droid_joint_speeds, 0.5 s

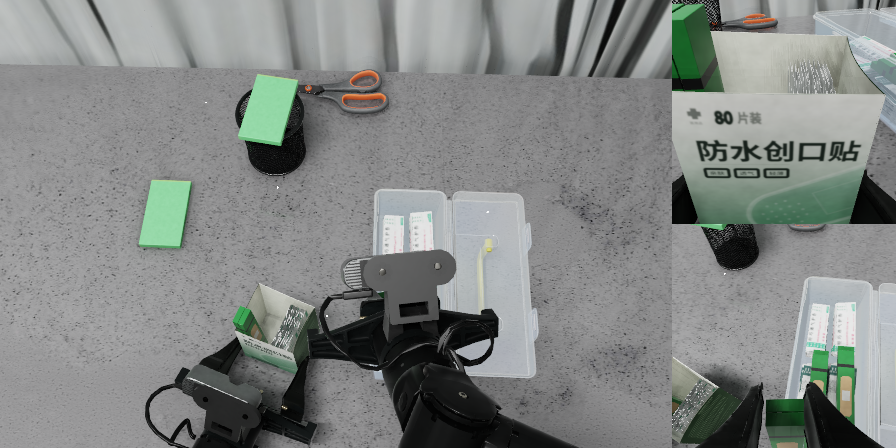R joints 65 83 -81 -41 66 65, 254 -21 200, 73 16 -67, 18 -98 -5, 19. L joints -72 82 -10 -57 -61 17, 241 111 32, 92 -33 -21, -34 -94 -1, 76. Camera 3 5 859, 45 4 -89, 4 -100 -2

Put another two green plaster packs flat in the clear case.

[0.00, 0.00, 0.00, -0.01, 0.00, 0.00, 0.86, 0.00, 0.00, 0.00, 0.00, 0.00, 0.00, 0.26]
